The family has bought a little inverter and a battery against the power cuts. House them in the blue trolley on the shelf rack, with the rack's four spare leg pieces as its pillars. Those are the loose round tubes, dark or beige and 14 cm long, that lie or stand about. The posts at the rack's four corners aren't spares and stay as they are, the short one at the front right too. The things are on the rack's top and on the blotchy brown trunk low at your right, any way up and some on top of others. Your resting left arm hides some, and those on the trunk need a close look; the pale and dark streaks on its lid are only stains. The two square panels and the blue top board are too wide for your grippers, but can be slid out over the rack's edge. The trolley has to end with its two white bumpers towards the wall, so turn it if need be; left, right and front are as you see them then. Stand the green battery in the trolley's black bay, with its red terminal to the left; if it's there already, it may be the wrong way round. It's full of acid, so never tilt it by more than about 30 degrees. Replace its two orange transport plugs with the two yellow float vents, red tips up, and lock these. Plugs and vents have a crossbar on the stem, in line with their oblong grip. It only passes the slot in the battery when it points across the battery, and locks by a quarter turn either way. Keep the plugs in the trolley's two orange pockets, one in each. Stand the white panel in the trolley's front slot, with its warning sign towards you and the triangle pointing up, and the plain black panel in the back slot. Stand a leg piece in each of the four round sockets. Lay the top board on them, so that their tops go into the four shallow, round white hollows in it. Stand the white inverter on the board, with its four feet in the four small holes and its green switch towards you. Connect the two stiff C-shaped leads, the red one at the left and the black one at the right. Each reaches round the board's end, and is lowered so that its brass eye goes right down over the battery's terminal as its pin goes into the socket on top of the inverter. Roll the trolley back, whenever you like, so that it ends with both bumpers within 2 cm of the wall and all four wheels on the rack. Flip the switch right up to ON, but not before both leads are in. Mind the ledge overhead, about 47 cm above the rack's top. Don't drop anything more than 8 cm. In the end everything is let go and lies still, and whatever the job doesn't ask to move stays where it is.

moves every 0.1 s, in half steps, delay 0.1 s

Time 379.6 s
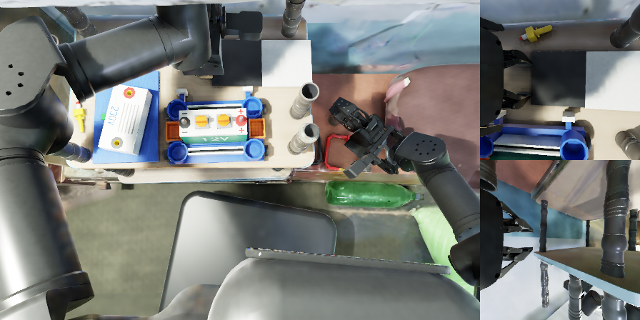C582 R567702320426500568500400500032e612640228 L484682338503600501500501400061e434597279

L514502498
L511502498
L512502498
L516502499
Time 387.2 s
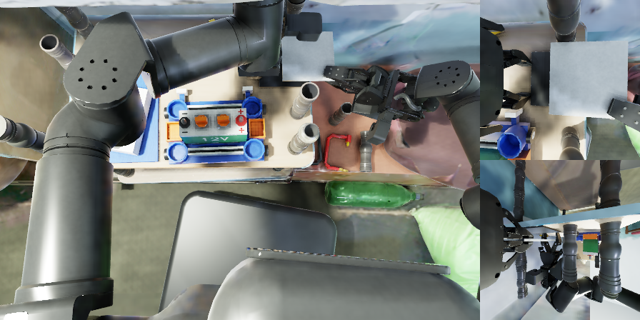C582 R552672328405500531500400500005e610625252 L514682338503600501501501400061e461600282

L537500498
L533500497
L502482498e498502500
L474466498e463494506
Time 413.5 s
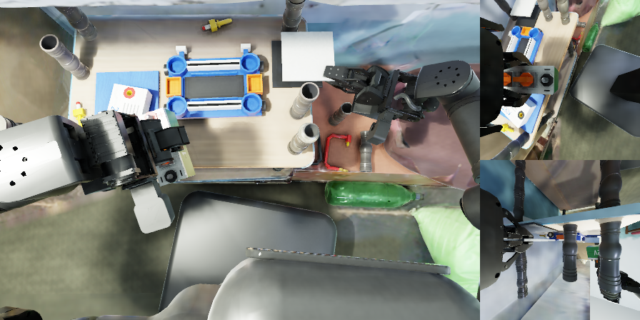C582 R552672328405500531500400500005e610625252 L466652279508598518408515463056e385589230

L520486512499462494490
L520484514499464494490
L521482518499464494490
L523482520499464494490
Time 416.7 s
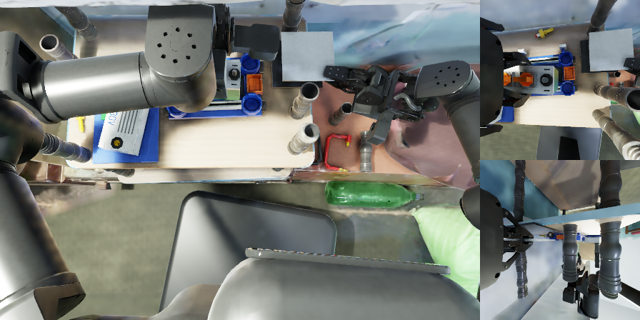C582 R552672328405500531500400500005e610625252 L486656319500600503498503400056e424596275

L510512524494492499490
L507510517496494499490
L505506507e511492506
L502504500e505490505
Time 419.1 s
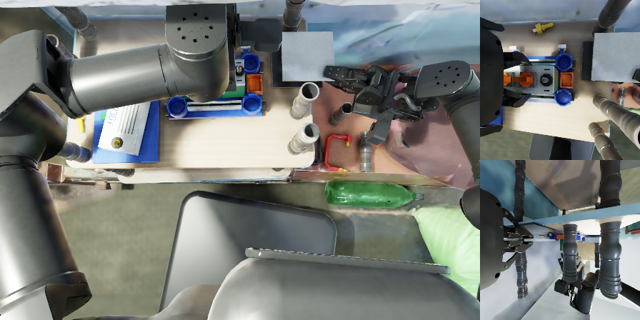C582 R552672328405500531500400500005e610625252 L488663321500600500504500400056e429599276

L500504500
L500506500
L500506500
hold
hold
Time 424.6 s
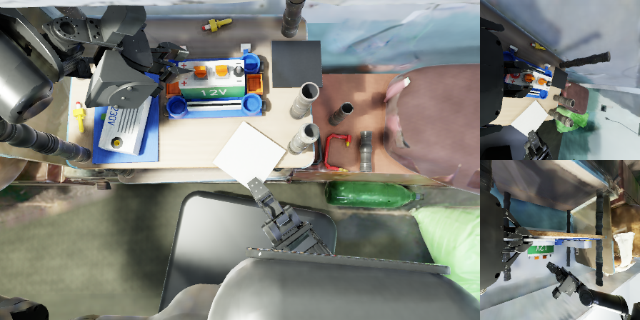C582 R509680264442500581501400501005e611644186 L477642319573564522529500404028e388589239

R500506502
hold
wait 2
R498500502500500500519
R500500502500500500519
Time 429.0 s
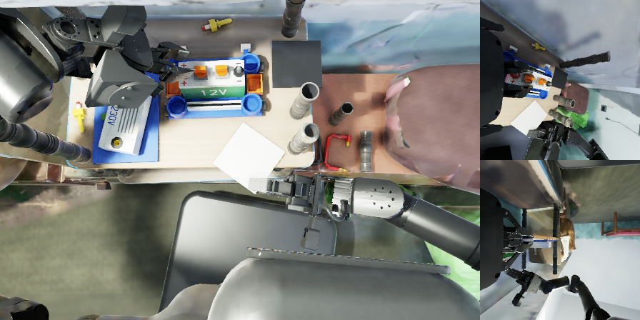C582 R507681264402500522500400499005e623635216 L477642319573564523529500404028e388589239

R471498489498538502497
R469498491498538502497
R470498497498540502497
R470498497497540504497
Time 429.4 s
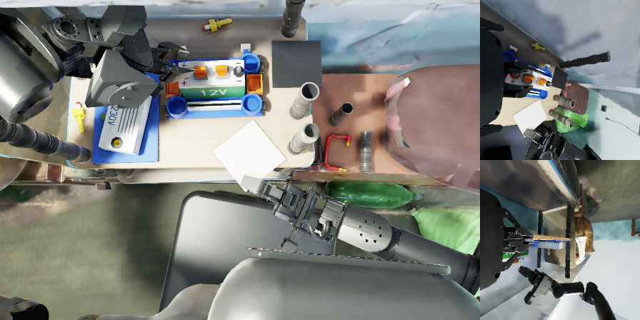C582 R502681265412500548499400499005e619640205 L477642319573564523529500404028e388589239

R472498497497536504497
R476498498498530502497
R480498499498526502497
R487498496498514502497
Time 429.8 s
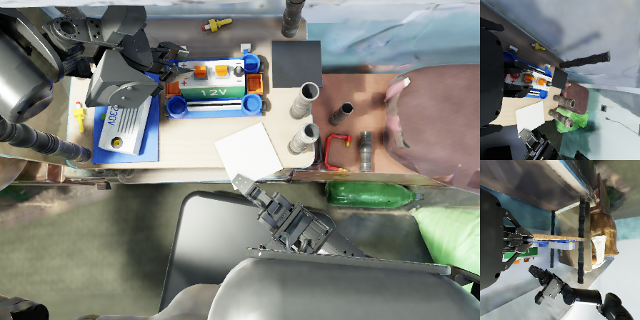C582 R498680266426499567500400499005e611646196 L477642319573564523529500404028e388589239

R488502496498512502497
R491504505500518500497
R485502504498522500497
R486502502498520500497
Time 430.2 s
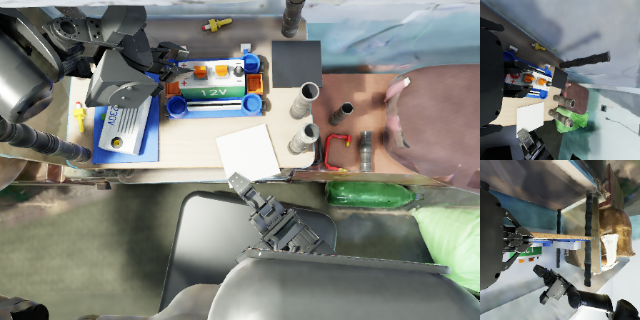C582 R497680267434500575500400499005e605648192 L477642319573564523529500404028e388589239

R490502498498510502497
R494504497
hold
hold
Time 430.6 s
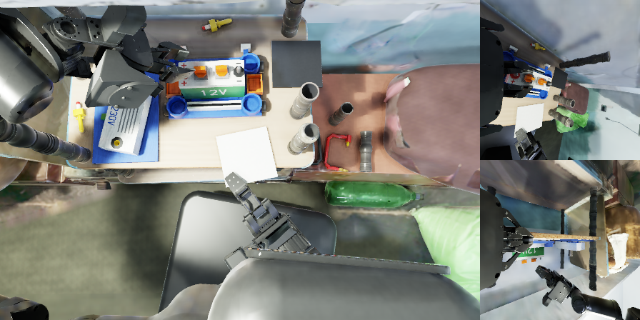C582 R495680267438500578500400500005e601650189 L477642319573564523529500404028e388589239

R500500498500500500523
R500500498500500500523
R500500498500500500518
R500500500500500500505
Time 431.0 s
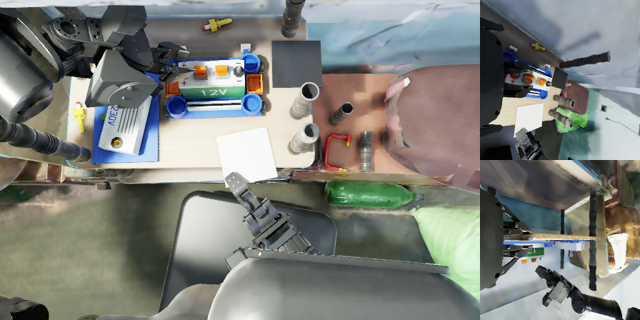C582 R495680267438500578500400500025e602650189 L477642319573564523529500404028e388589239

hold
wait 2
R519500481
R539500462
R544504457
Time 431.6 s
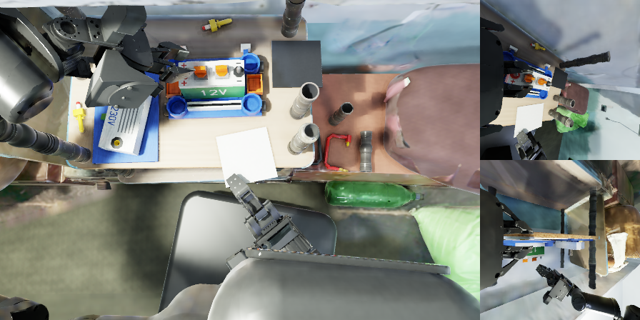C582 R499680263438499578501400500026e604648187 L477642319573564523529500404028e388589239

R535502461
R525500472
R518502479
R510500489
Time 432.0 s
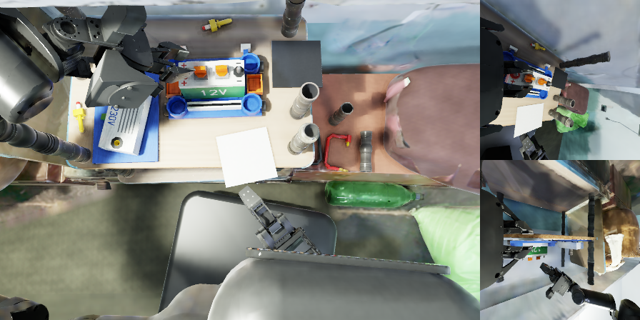C582 R504680258438500578500400500026e609645184 L477642319573564523529500404028e388589239

R503500494
hold
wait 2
L510514504
L517526505502500498500
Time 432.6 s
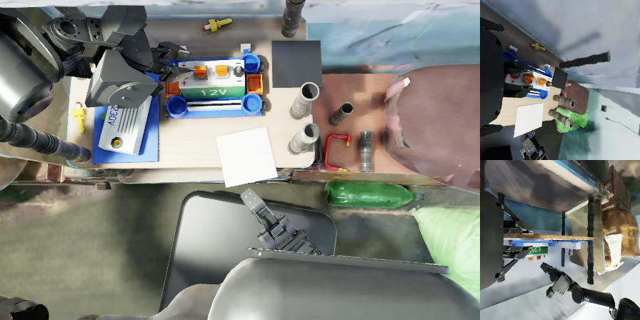C582 R505680257438500578500400500026e610644184 L478642319573564523529501404028e389589239

L514526502
L510522502
L509518506
L510518504
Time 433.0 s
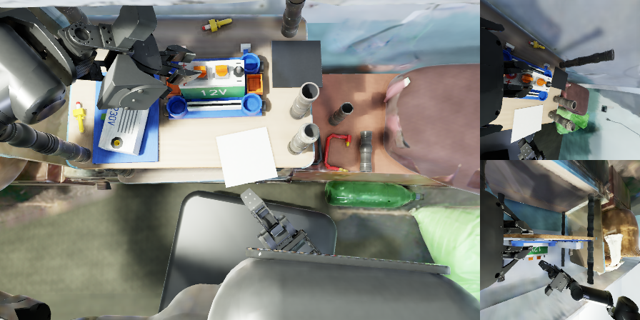C582 R505680257438500578500400500026e610644184 L481647320574564523529501404028e390590241

L506512503
L506510501
L508512501
L508514501
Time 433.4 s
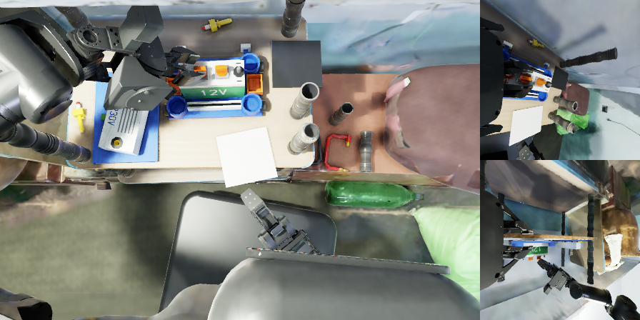C582 R505680257438500578500400500026e610644184 L482649320574564523529501404028e391591242

L508514503
L504508503
L500504500
hold
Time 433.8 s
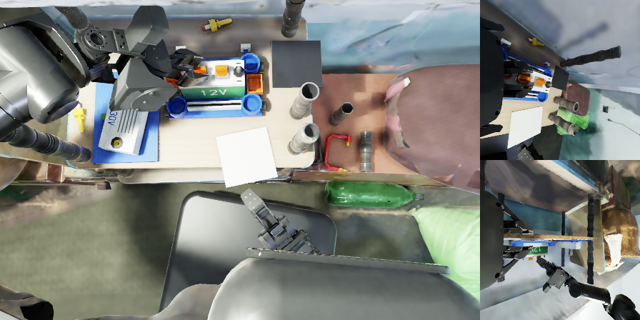C582 R505680257438500578500400500026e610644184 L483651320574564523529501404028e391592243

L500500502500500500472
L500500502500500500472
L500500500500500500482
L500500498500500500493
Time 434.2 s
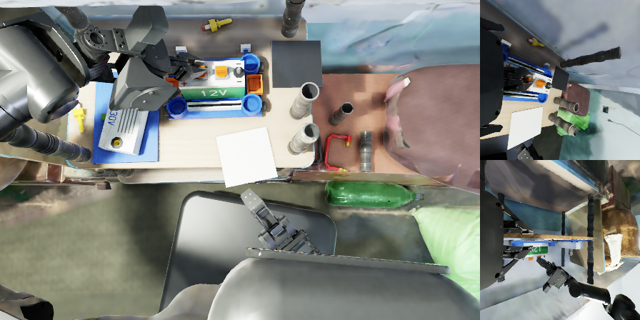C582 R505680257438500578500400500026e610644184 L483651321573564523529501404007e391592244

L500500498500500500493
L500500500500500500493
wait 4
Le501470506
Le504442515
Le509430520
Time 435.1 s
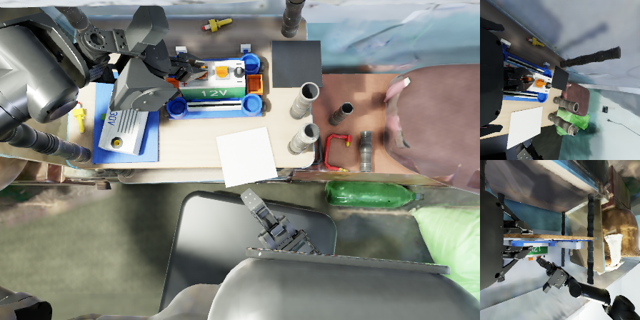C582 R505680257438500578500400500026e610644184 L483651321574564523529501404007e392587245

Le513426520
L497498504e519420521
L493498503e521426520
L489498504
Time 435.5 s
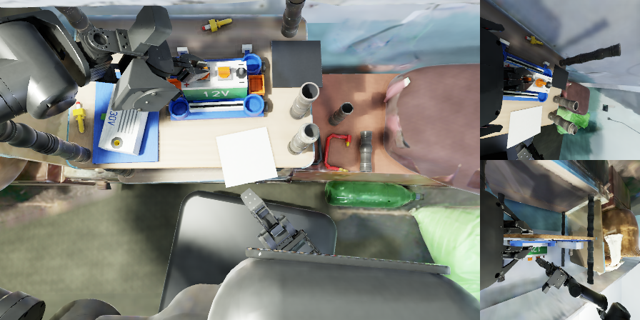C582 R505680257438500578500400500026e610644184 L484651320574564522527501404007e394577248

L487498506
L487498508
L488498508
L488498508
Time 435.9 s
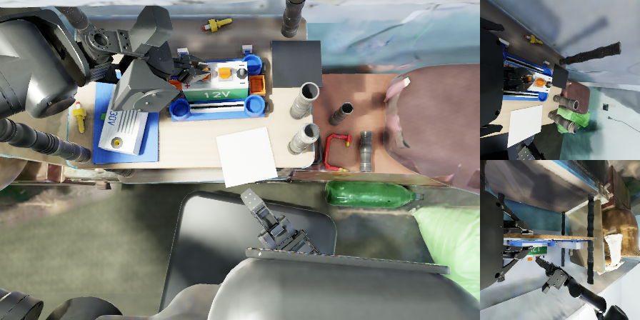C582 R505680257438500578500400500026e610644184 L484651320574564521527501404007e395573249

L488498508
L488498508
L488498508
L488498508
L488498508
L488498508
L488498508
L488498508
L488498510500478500493
L486498510500460500493
L487498504500456500493
L487498504500458500493
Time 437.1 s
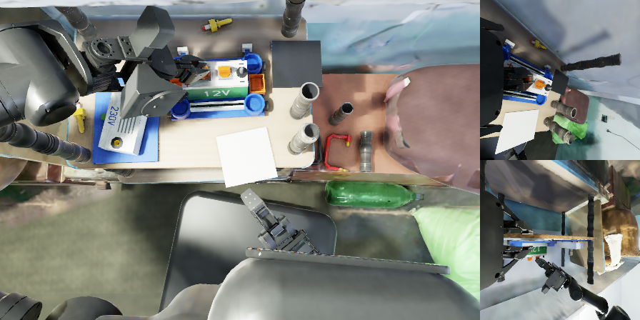C582 R505680257438500578500400500026e610644184 L484651321568564536546501411007e393574247

L489498504500458500493
L489498504500456498493
L487498504498456498493
L487498504498456498493
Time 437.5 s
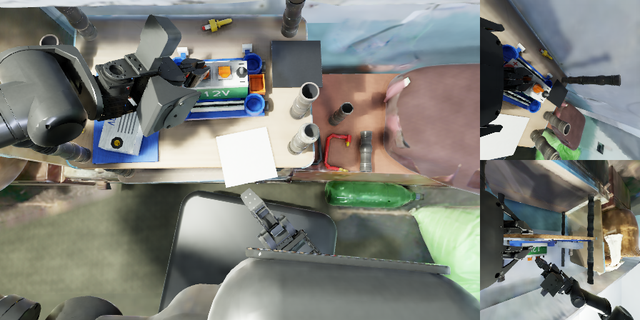C582 R505680257438500578500400500026e610644184 L484651321555564554569501427007e392575246

L489498506500456498493
L489498506500456498493
L489498506498454500493
L487498506498454500493
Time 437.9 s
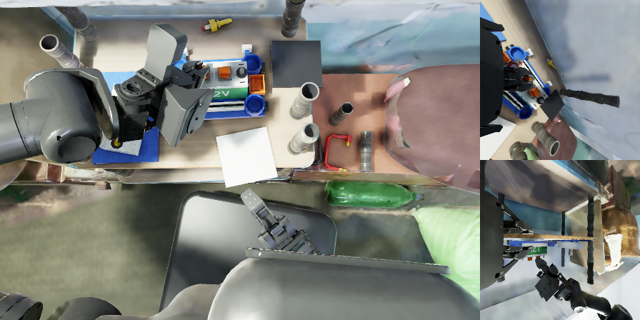C582 R505680257438500578500400500026e610644184 L483651321538563567587501450007e394577248

L487498506500456498493
L487498506500456498493
L485500506498454500493
L485500506498454500493
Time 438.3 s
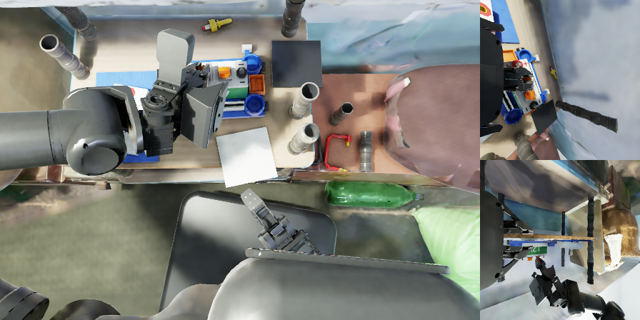C582 R505680257438500578500400500026e610644184 L483651321518563576597500477007e399579256

L483500505498456500493
L483500505500456500493
L483498505500472502493
L485500506500488502493
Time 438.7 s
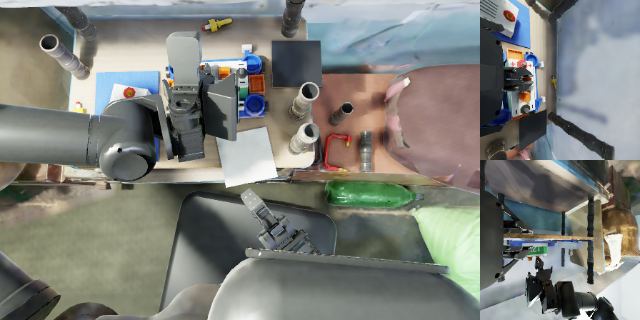C582 R505680257438500578500400500026e610644184 L484651321500563578600499500007e405582263

L481498507500492502493
L479498507500492502493
L479498507500492502493
L479498507499492504493
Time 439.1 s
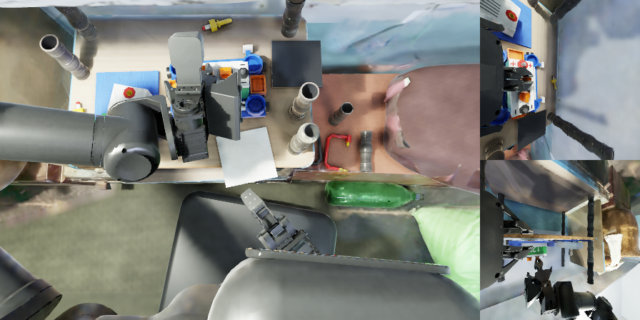C582 R505680257438500578500400500026e610644184 L484651321500563577600498501007e406582264

L483500507499494504493
L485500506
L489500504
L491498505
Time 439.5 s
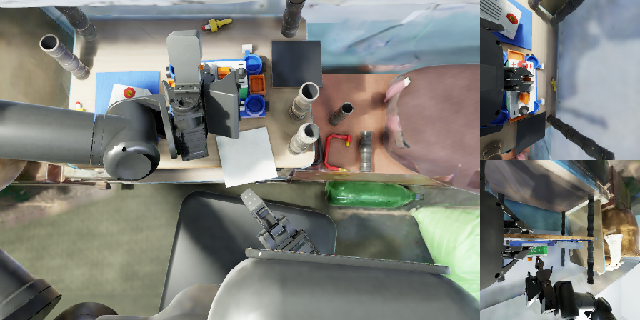C582 R505680257438500578500400500026e610644184 L482651321498564577600500503007e407580264

L493500503
L496500501
hold
hold
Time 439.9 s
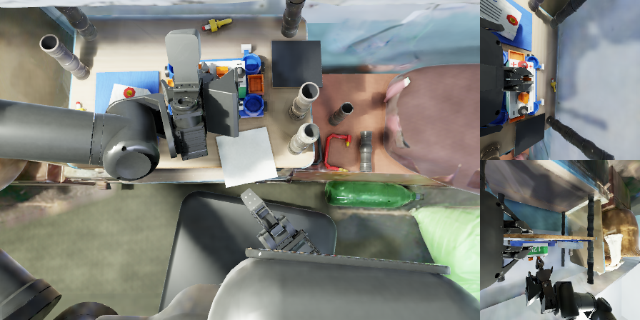C582 R505680257438500578500400500026e610644184 L481651322497564577600500504007e406580263

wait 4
L498474498502502500493
L495450495
L481444470511516506493
L470450446519530509493
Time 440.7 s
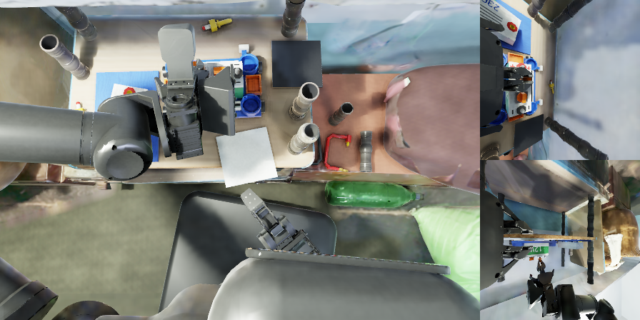C582 R505680257438500578500400500026e610644184 L478643320498560580600503500007e400578256

L462470435514536511493
L465470441512536510493
L466476452509536510493
L470482461505538509493
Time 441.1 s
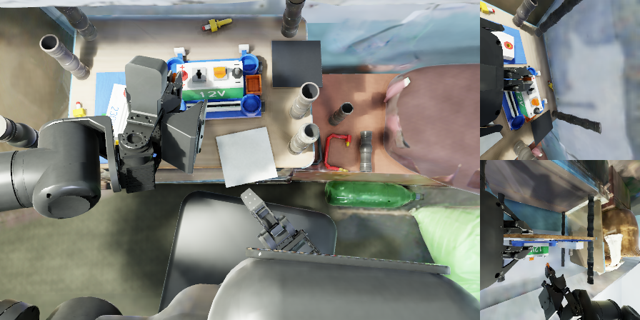C582 R505680257438500578500400500026e610644184 L470639308514554583596512476007e387583232

L473488477501538508494
L476492488497538506494
L476494498497538508494
L475496502497536508494
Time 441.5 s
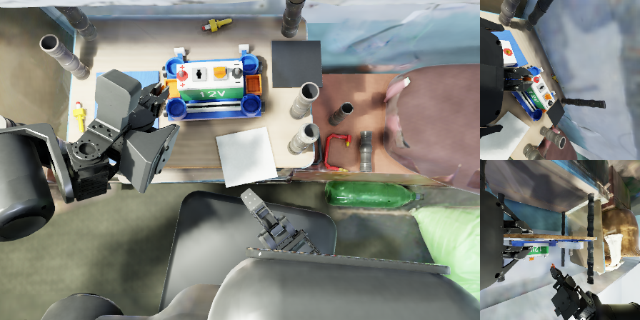C582 R505680257438500578500400500026e610644184 L465639304534557574585515449007e383595210

L479496503496536510494
L481496503496536510494
L483496505496536512494
L485498506496536512494
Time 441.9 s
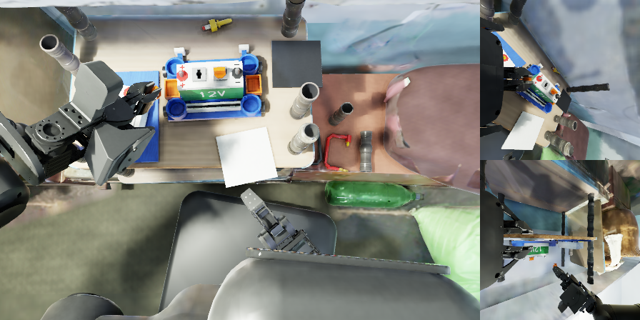C582 R505680257438500578500400500026e610644184 L461639304549562561567518428007e383596207

L489496506498536512493
L491496507500536512493
L496504510498538514493
L500512514494538513493
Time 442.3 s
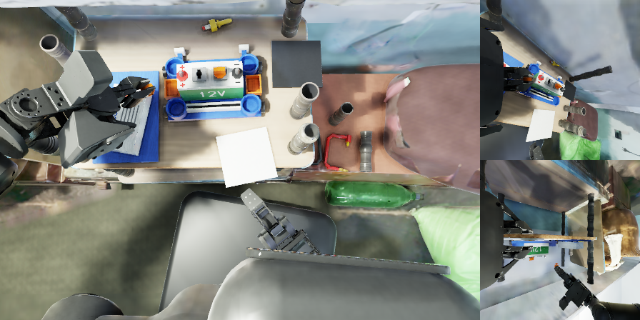C582 R505680257438500578500400500026e610644184 L459639306557568546544522413007e383592212

L507532521488536512493
L510548528484532513493
L517570533479530515493
L520584540477528516493
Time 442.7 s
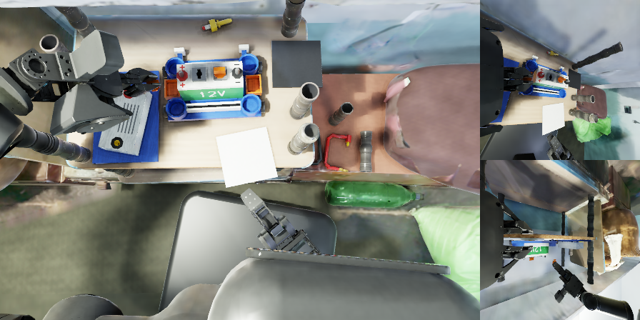C582 R505680257438500578500400500026e610644184 L461647312560576525520516403007e385583228

L517578531477522514493
L514564525480514509493
L513548518485510506493
L512540514489508506493
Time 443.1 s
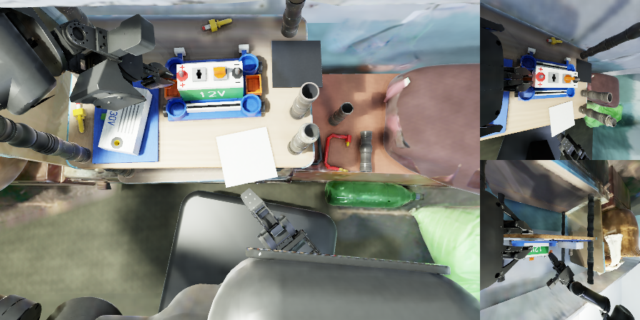C582 R505680257438500578500400500026e610644184 L464660318556582508508504400007e393576247

L511526508491506505493
L512518504493506503493
L508508501
L507502497
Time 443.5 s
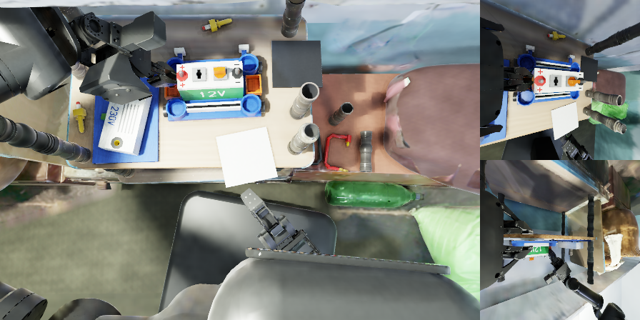C582 R505680257438500578500400500026e610644184 L465664320554584504506501400007e397576253

L507500497
L507500495
L507498495
L505498497
L504500499
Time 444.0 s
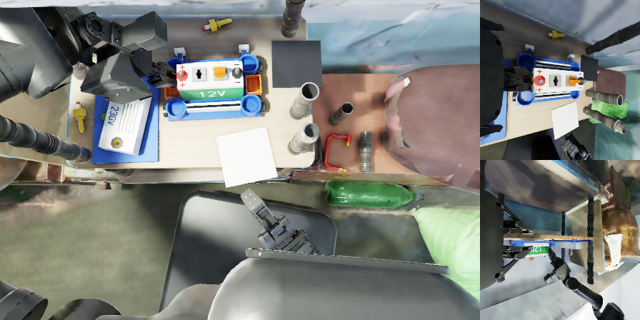C582 R505680257438500578500400500026e610644184 L465664320554584503505500400007e397576253

L504500499
hold
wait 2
L497506495
L493512493
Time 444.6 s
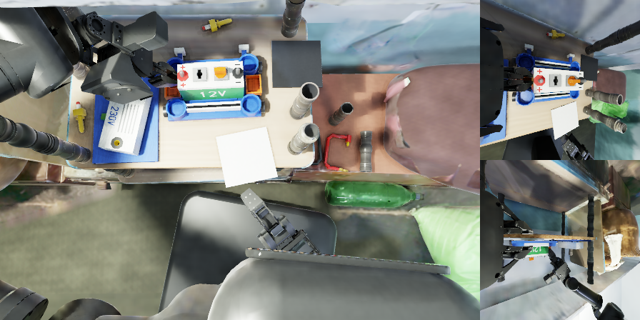C582 R505680257438500578500400500026e610644184 L466664320554584503505500400007e397576253

L491512492
L490514496
L492516501
L493518503
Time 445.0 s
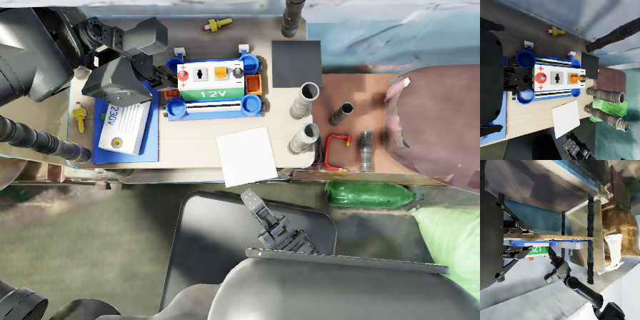C582 R505680257438500578500400500026e610644184 L466667318555584502504500400007e397577253

L493518503
L495512503
L493506503
L493502503
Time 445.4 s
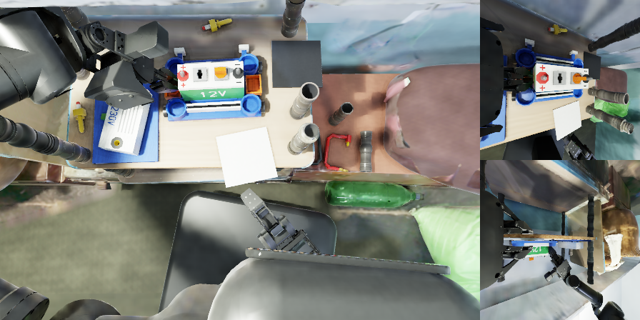C582 R505680257438500578500400500026e610644184 L465669318555584502504500400007e397578254

L493502503
L495502503
L495502503
L496502501
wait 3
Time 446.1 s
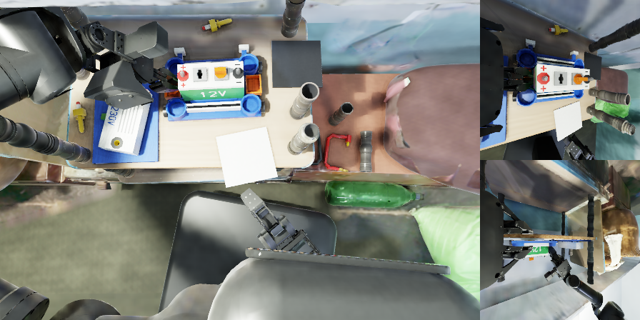C582 R505680257438500578500400500026e610644184 L465669318554584502504500400007e397578253

L498500500502500498521
L500500500502500498521
L500500498500500500518
L502500498500500500506
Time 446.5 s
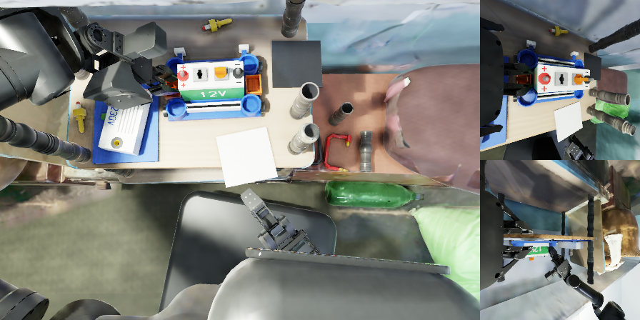C582 R505680257438500578500400500026e610644184 L464669319554584503505501400026e397578253

hold
hold
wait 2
L492478501
L482458499
